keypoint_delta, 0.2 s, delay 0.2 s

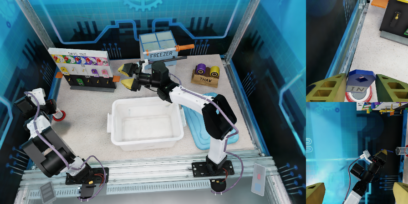R -140 642 541, -98 2 21, 2 100 0, 73. L -539 798 492, -24 56 79, 95 -1 30, 32. Camera 945, 0 85 53, 100 0 0

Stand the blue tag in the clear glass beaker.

R500500500500495500500504500 L497504504488497499508496506
